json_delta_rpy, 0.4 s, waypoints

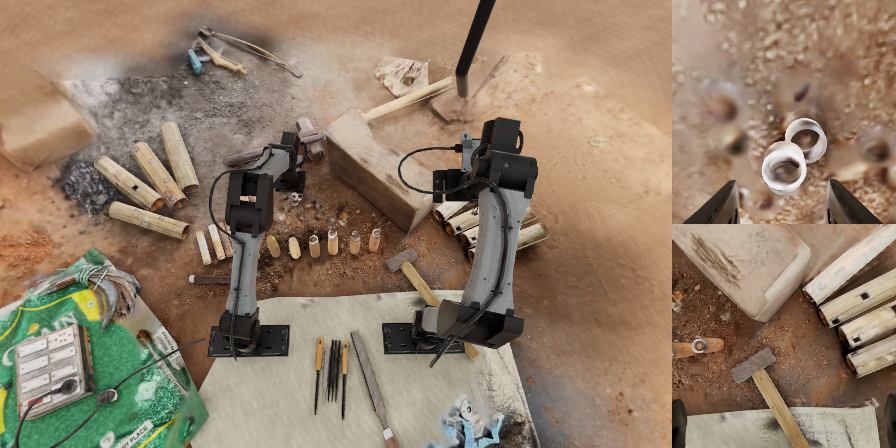R 268 -280 403, 45 -2 -89, -3 -100 0, 98. L 501 141 59, 17 -2 -99, -11 -99 0, 43. Camera -158 -1 1064, 46 0 -89, -2 -100 0

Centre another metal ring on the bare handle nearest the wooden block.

{"right": {"position": {"x": 0.1, "y": 0.1, "z": 0.3}, "rotation": {"roll": 0.0, "pitch": -0.1, "yaw": -0.1}}, "left": {"position": {"x": -0.6, "y": -0.7, "z": -25.6}, "rotation": {"roll": 0.3, "pitch": 0.6, "yaw": 0.1}, "grip": 0.43}}
